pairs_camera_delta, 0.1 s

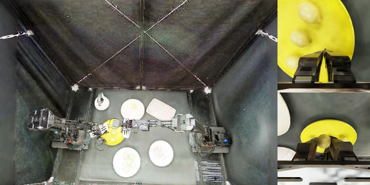R -123 273 1180, -47 35 81, -7 90 -43, 27. L -252 309 1229, 35 37 86, -85 50 13, 0. Camera 1252, 0 -45 -89

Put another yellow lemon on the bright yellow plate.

R: position x=-20 y=+31 z=+3 rotation rx=-0.9 ry=-0.8 rz=-1.4 grip=-27 | L: position x=-11 y=+4 z=+5 rotation rx=-0.1 ry=-1.8 rz=+1.0
